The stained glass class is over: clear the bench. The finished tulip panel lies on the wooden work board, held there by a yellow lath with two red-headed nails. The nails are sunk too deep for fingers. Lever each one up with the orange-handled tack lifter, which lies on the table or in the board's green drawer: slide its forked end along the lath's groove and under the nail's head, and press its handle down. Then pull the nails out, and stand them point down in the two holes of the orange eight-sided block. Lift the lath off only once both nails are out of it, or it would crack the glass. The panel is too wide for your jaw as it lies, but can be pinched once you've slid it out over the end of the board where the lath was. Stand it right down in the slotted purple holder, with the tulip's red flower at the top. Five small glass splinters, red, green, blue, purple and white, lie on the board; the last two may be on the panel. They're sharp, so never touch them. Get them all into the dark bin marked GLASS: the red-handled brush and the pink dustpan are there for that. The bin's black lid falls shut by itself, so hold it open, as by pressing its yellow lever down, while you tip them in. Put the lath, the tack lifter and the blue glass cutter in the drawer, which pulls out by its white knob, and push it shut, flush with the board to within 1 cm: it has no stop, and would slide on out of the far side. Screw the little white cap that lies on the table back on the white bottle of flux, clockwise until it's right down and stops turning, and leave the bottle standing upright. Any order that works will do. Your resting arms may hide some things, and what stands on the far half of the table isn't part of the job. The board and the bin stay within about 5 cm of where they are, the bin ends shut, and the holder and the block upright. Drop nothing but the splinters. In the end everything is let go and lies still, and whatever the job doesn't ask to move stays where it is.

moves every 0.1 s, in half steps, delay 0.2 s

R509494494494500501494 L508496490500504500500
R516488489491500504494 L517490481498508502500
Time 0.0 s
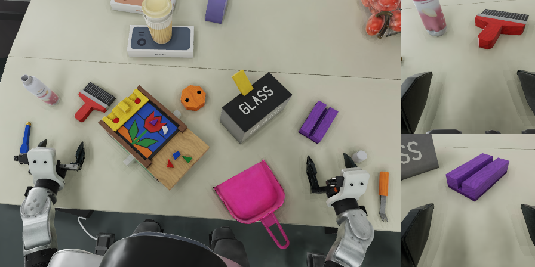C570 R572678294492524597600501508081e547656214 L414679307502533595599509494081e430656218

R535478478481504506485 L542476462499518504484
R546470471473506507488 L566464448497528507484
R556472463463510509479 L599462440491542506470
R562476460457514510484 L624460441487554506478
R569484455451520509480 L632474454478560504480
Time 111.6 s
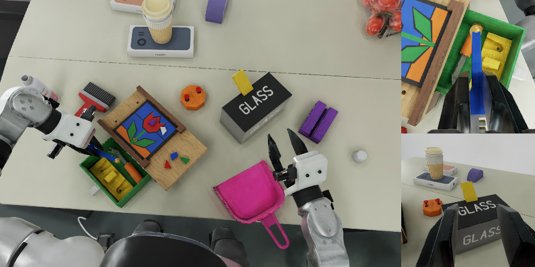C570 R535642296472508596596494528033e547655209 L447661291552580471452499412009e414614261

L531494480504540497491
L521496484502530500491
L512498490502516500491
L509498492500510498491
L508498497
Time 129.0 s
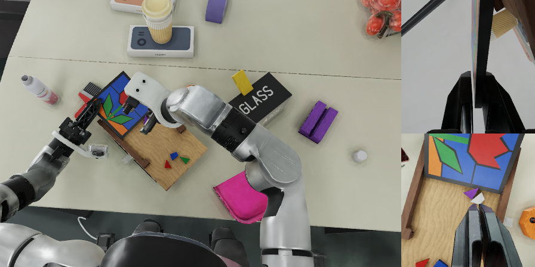C570 R470657313451583528548498588000e524615272 L444656322558490581460583539006e411624255

R508494497499500504514
R513488496498502511506
R530474486492506524500
R543464480488508533500
R558452473484510546508 L491498508
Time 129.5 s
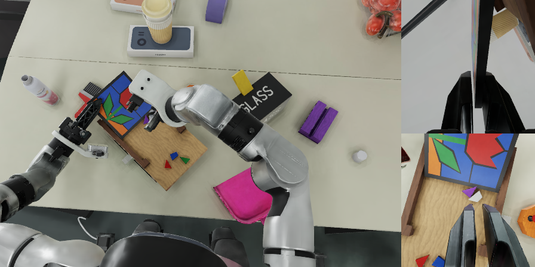C570 R473655313448581528549501587005e528616271 L444656321558490581459582540006e411624255

R561446469481510554508 L483494517
R565446464481510562511 L479466520
R563444464483510566507 L477438520
R565452468483510566509 L525414502503506493495
R566454470483510566506 L569406488503512485495
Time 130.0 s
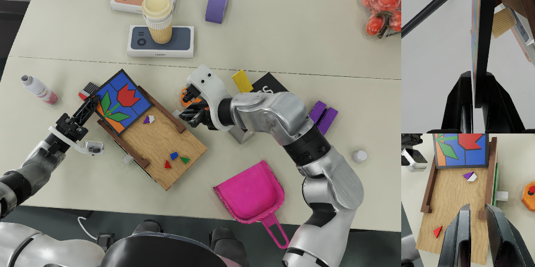C570 R492647308424559527554535577016e549622261 L442653324559494580457582538006e411622255

R570462473485510564509 L615412471504520477495
R575466474485512564506 L634416466506524475495
R579476476485514564500 L645432460506526475495
R584482479483516566500e516536444 L649442457506526477495
R584490481483516564500e508538452 L652464454506528477495
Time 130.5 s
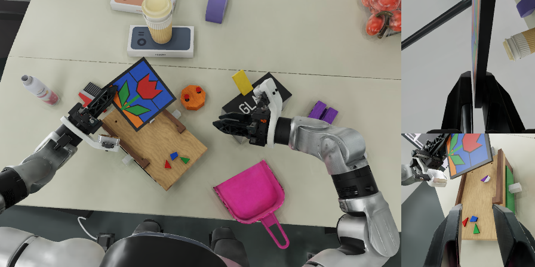C570 R509642302407522531537567564026e561630246 L463637319568486572473587542006e412618255

R588498482483516562500 L650476455508526476495
R580510482485514553500 L631494460509522480495e547594544
R572518483486514547500 L610506466509520482495e553590535
R550518487490510534500 L572504481512512488495
R537516491492508522500 L545498490511508492495
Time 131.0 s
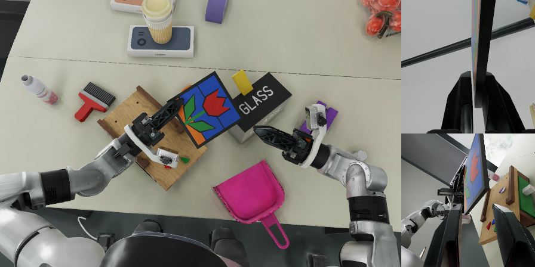C570 R525643298409488540512584552026e563636238 L493637310577477559494590543006e417630263

R517514493494504511500 L519492494507504495495
R507512495495502505500 L509486496505502495495
R501508494 L506482497507502495495
R501508496 L505482495507502495495
R501508496 L505482495505502495495
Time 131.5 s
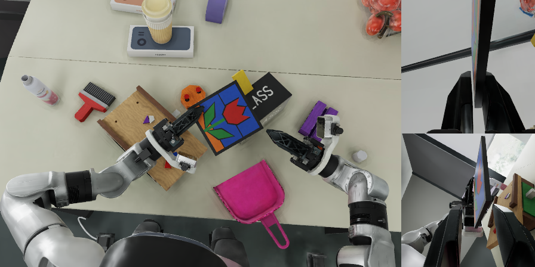C570 R530644297413478545504587550026e562637237 L500640308579473556498589545006e423638266

R501506496 L503480495505502493495
R501506496 L503482495503502493495
R502504498 L502488498
L502492500
hold
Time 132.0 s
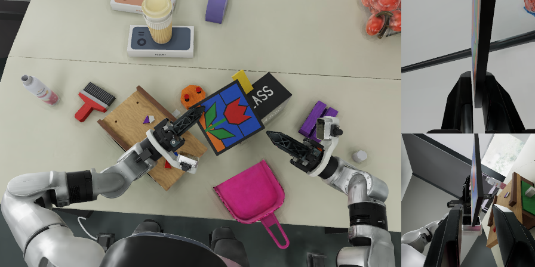C570 R530645297413478545503587549026e562638236 L501638307579471555500588547006e423638266

hold
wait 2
R492498503
R483496507500498500500
R468492512
R458486516502496502500
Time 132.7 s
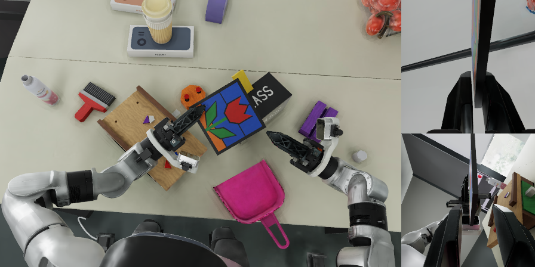C570 R530645297413478545503588548026e562638237 L501637307578470555501588547006e423638266

R456482518
R461482519
R466486516
R472486513e484520511
R483490509e485518507
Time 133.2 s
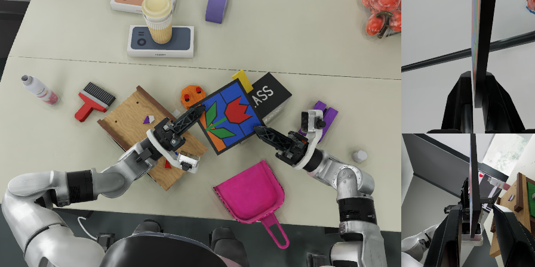C570 R522644300413478544502588547026e560640238 L501637307578470555501588547006e423638266

R492494503
R500498500501500496473
R498498500500500498473
R496498499500498500487
R496496499502498502494
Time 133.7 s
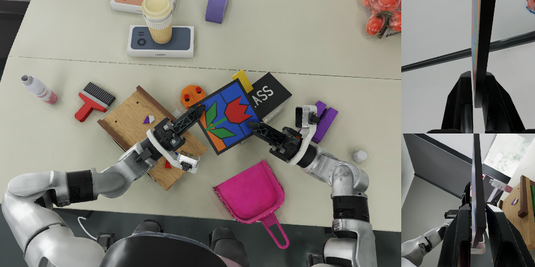C570 R520643302413478544502588548009e558642240 L501638307578470555501588547006e423638266

R496496499502498502494
R496496499502498502494
R498496498
R498498498
R498498498
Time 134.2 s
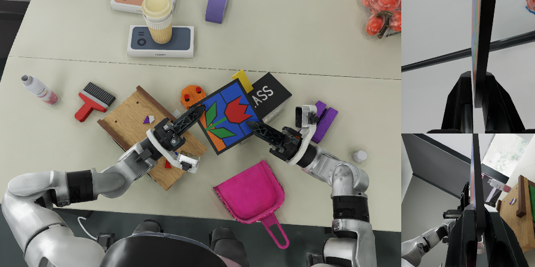C570 R520643302413478544502588548006e558642240 L501638308578470555501588547006e423638266

hold
hold
hold
L500500500500500500525
L500500500500500500525
L500504500500500502517
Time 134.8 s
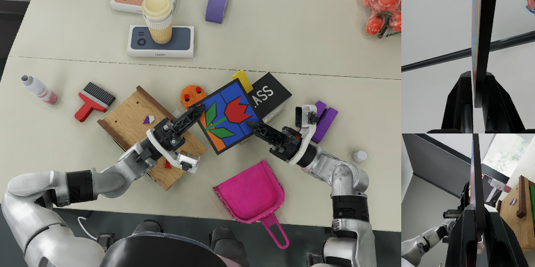C570 R519642302413477543501587549006e558642240 L501637307578470554501588548009e423638266

R503502504 L500504500
R503502504
R505500503 L498504500
R504500501 L498504500
R504500501 L489508494
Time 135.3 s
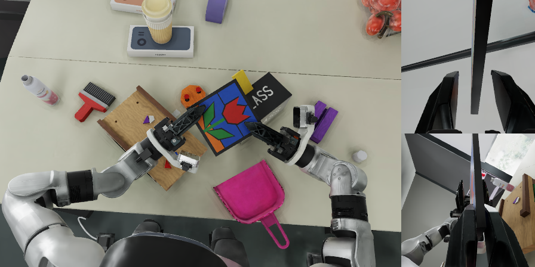C570 R519642301413477543500587549006e558642240 L501637307578469554501588548030e423638265

L479512485
L458518471498500500500
L444518459495500497500
R500494510497502494495 L434506483482496489500
R499488518496504491495 L435490512470492481500
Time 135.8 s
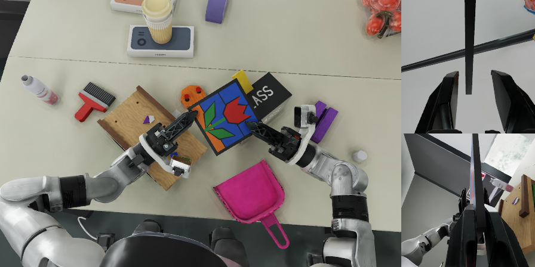C570 R519642302413477543501587549006e558642240 L496640305578471555499588547030e420636263

R495470538496506478495 L436482540459488475500
R493456552494510469495e492476544 L437482548452486472500
R495454562493514461494e489470553 L436488552448484469506
R501462563490516457495 L436494552445484467506
R512474565489522451495 L432500551443482466505
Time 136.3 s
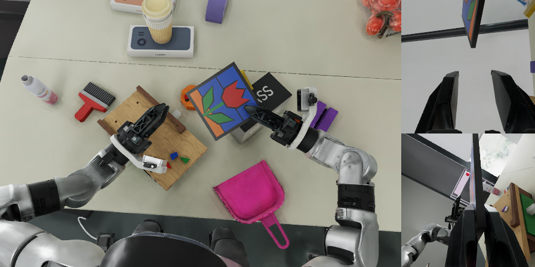C570 R518635311413495549520587546006e558637246 L479638311569477569509597522032e413627257

R515484562489524449495 L426506550441480466500
R524498557488528447495 L423514546441480464500
R532506553488530447495e482464536 L423518544441478464500
R545512547491534449495e483476528 L420524541441478464505
R554512543493538448495 L417528537441478466505
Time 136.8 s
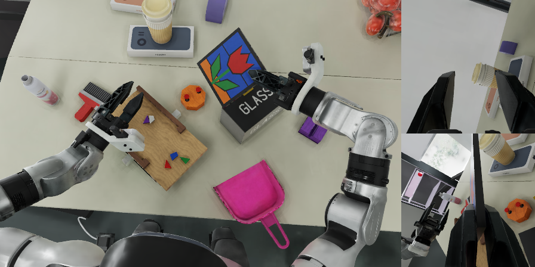C570 R522630323426526562556575535006e556628255 L466639321556494582529595487037e410619254

R567516533495542448495 L416534531441478466500
R564514527497540450495 L416536527443478466500
R568512516499542451495 L416542521443478466500
R574518507500544453495 L414548518443478466500
R576522492500546455495 L410558510443476466500
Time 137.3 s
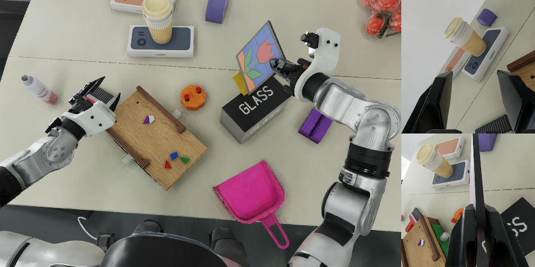C570 R537634331467554577589545506006e554626257 L448649328546524585556567451041e410615252

R581520485502548457495e494546489 L408564506443476468500
R580522471503550461495e491556481 L411572500443476468500
R586524460505552460495 L408578496444476469500
R588532446503554461495 L413576491448476473500e503546508
R578536439505552462494 L418570486455478478500e506548509
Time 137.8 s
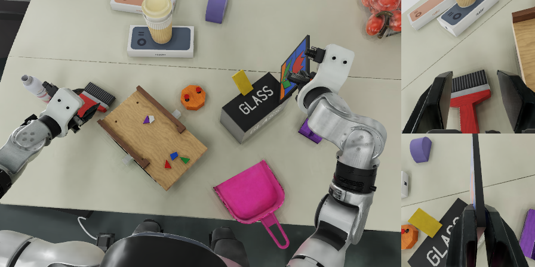C570 R552642326508560580595520476006e554635253 L434663328544548576573530438041e410618252

R563538442507544468495 L433546492469482485500
R554534448507538472495 L449524497482486489500
R531522470507524482495 L465510498491490496500
R514518489506512489495 L476500500496492499500
R502508502505504493494 L484494503
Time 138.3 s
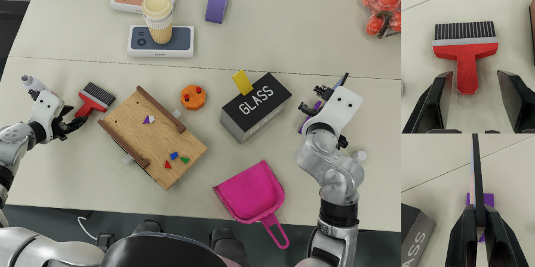C570 R567654313546555570584500445006e553647242 L423677326545561565581502442041e412626255

R498502502503500493495 L486494502
R498496502 L486494502
L486494502
L488496502
L492498501
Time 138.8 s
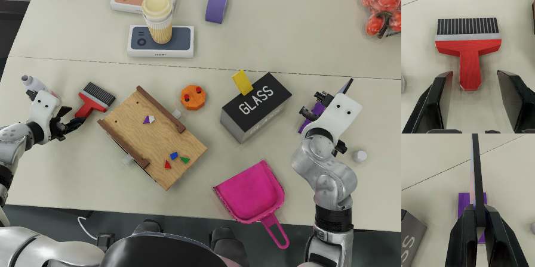C570 R568656312550552569581500442006e553649240 L421677326545562565582501443041e412627255

L496498501
hold
hold
hold
hold
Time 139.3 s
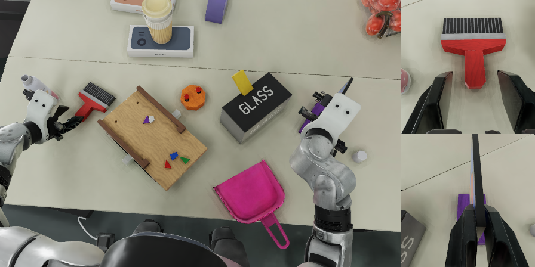C570 R568655312551551570581498442006e553649240 L420677326544562565583501444041e412626255

R500504498
R500508498
R500506498
hold
hold
hold
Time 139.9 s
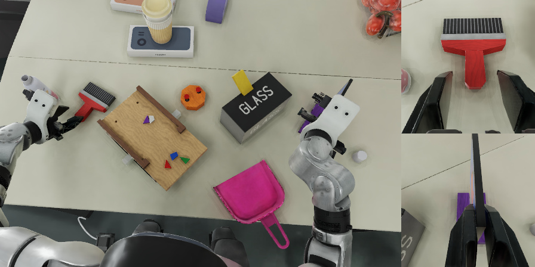C570 R568656312551551570582498442006e552649239 L420677326543562565583501444041e412626255

R498504500
R500506500
R500510500
R502512500
R502514500
R502516500
R502516500
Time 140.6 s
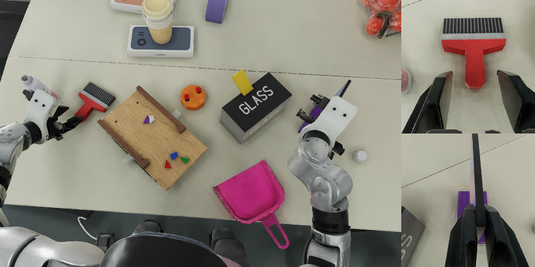C570 R568658312550551570582498442006e552650239 L420677326543562565583501444041e412626255

R502516500
R502518500
R502514500
R502512500
R500506500
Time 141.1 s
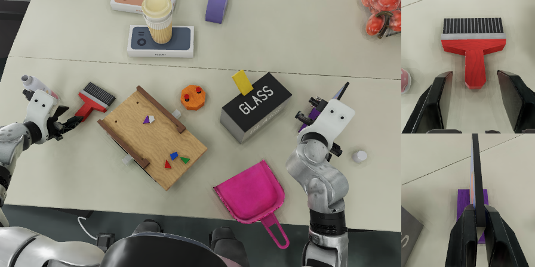C570 R568661312551550570581498442006e552651238 L420677326543562565583501444041e412626255

R500506500
R500504500
R500504500
hold
hold
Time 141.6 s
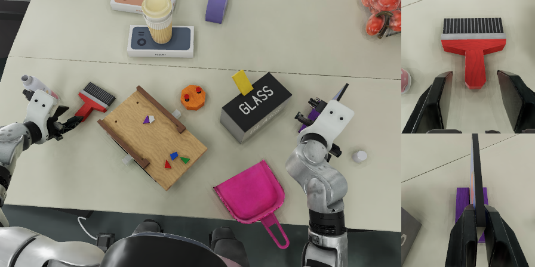C570 R568661312551551570581498442006e552651237 L420677326543562565583501444041e412626255

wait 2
R500500500502498500532
R500500500500498500532
R500500498500500500523
R502498498500500500506
hold
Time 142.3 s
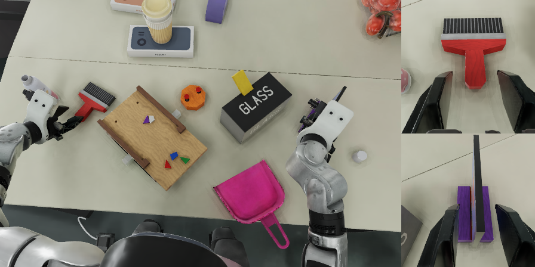C570 R568662312550551570582499443036e551651237 L420677326543562565583501444041e412626255

hold
hold
R494494491
R489486482
R476472466
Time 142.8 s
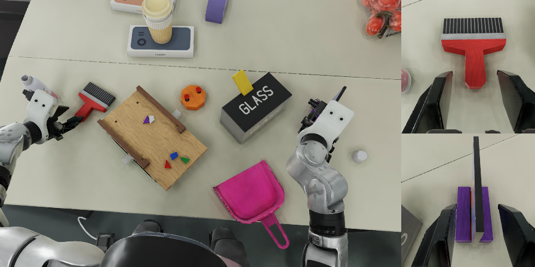C570 R568662311550551570582499443037e552651237 L420677326543562565583501444041e412626255

R465462453
R462472456504484501500
R465488464508470501500
R473504472510464498506
R474506480512462500506
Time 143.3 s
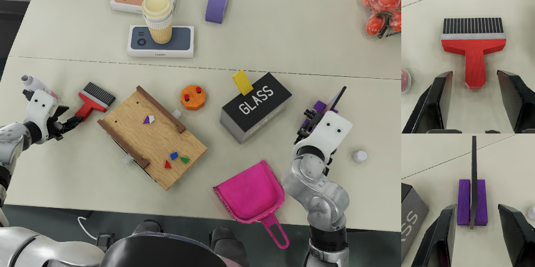C570 R563657303547550573584499446037e552652232 L420677326543562565583501444041e412626255

R480508481514464499506
R484508480514466499500
R481508475514466498500
R480508469514466498500
R477508463516464497505
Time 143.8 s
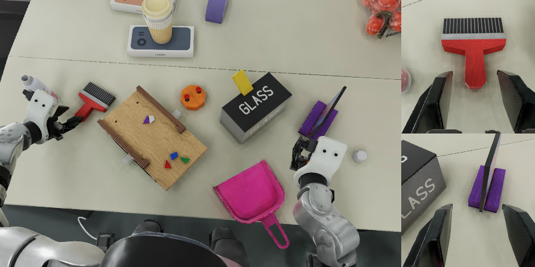C570 R557662296522545587597502475046e554650213 L420677326543562565583501444041e412626255

R475508462516464497505
R471508452515462495505
R467510441515460495500
R465516429516458497500
R462516424516458497500
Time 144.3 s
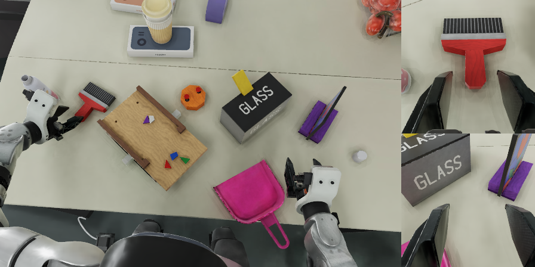C570 R551665287498538592600503500052e551645199 L420677326543562565583501444041e412626255

R456520414514456498500
R448524404514456498500
R450524401512460498500
R450524403510464498500
R462518426506472499500
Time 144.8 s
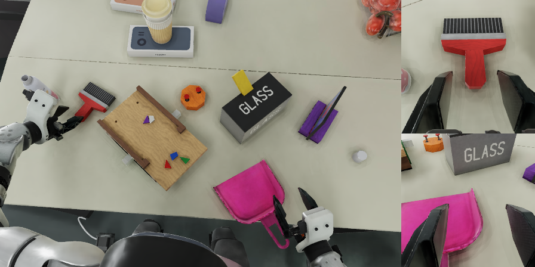C570 R542669270469528591595500532052e544639187 L420677326543562565583501444041e412626255

R474514444502482500500
R486510466498492500500
R492510479
R496508489
R498510488
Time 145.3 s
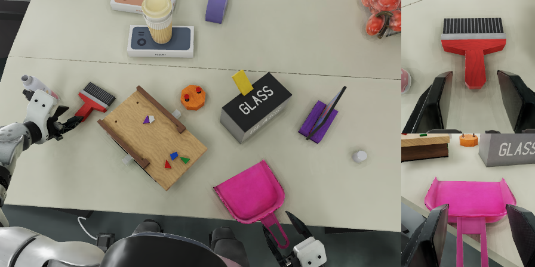C570 R536671258455524586588496548052e540638183 L420677326543562565583501444041e412626255

R498508488
R498508488
R499506492
R499504496
hold
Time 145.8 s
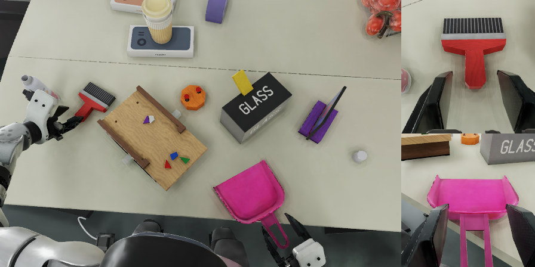C570 R536672257455525586588497547052e540637182 L420677326543562565583501444041e412626255

hold
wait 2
R498510502 L501510504502500498500
R497518505502498502500 L506518509504500497500
R494530509 L507528517506498497500
R494538509 L510532521
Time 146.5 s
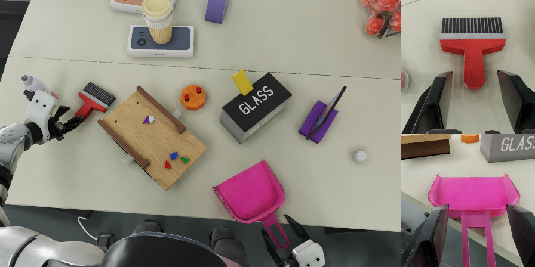C570 R535673257455525586588498547052e539639183 L421679326544561566583500444041e413628256

R492536510 L507532517
R493530507 L502526514
R495516505 L501516506
R498508502 L500508502
R498502502500498498460 L502504500500502502460
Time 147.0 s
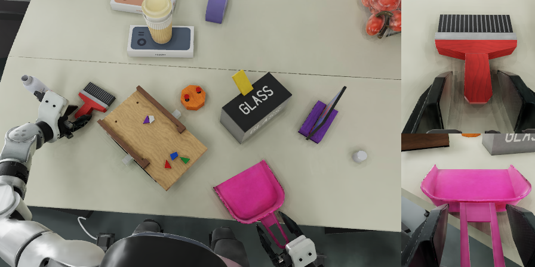C570 R534680259454524585588498548052e538643186 L423684330544559568584500445041e416634259

R498500502500498500460 L502502500500502500460
R498500502500498500462 L504502499500502500474
R498498502500498500467 L504502499500502500477
R500498502500500500467 L504502499500502500477
R500498502500500500467 L504502499500502500477
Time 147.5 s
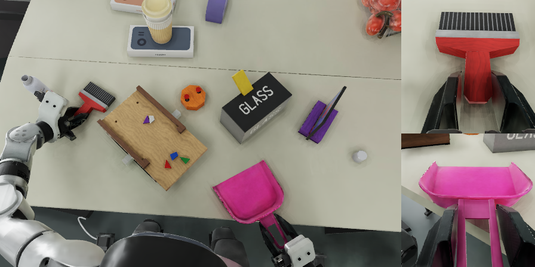C570 R534680259454525585588498548034e539644186 L422684330544559568584501445024e416634259

R498488502 L504490499
R498478502500498500490 L502476500
R479478510505484503490 L507448503499506506490
R463484519509472504490 L510422510500508510490
R437492523510456508490 L524400520498522525490
